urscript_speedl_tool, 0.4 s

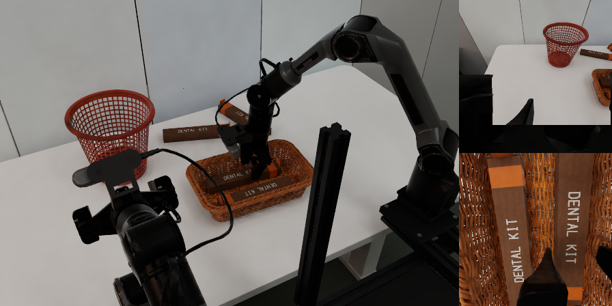R 50 784 899, -13 99 -5, -36 0 93, 57. L -176 541 540, -37 48 79, 89 -7 46, 100. Camera 829, 0 63 77, 100 0 0

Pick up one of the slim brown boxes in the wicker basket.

speedl(in_tool([0.003, 0.003, 0.026, 0.00, 0.00, 0.00]), a=5) # right
rq_move(113) # right
speedl(in_tool([0.000, 0.000, 0.000, 0.00, 0.00, 0.00]), a=5) # left
rq_move(0) # left
